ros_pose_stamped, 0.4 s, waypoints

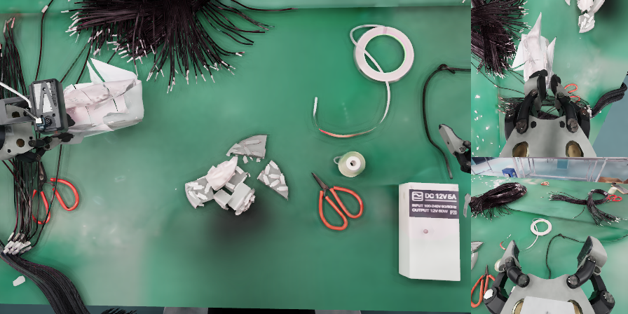R 460 -343 175, 94 25 -25, 26 -97 0, 120. L 428 316 197, 18 -48 -86, -98 -18 -11, 6. Camera 301 4 874, 13 5 -99, 1 -100 -5
right_pose: {position: {x: 0.4599, y: -0.3427, z: 0.1753}, orientation: {x: -0.782, y: -0.103, z: -0.609, w: 0.078}}
right_gripper: {position: 0.1202}
left_pose: {position: {x: 0.4284, y: 0.3161, z: 0.1967}, orientation: {x: 0.733, y: -0.627, z: 0.233, w: 0.127}}
left_gripper: {position: 0.0062}

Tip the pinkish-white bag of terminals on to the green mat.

left_pose: {position: {x: 0.3825, y: 0.3087, z: 0.1615}, orientation: {x: 0.739, y: -0.621, z: 0.226, w: 0.135}}
left_gripper: {position: 0.0000}
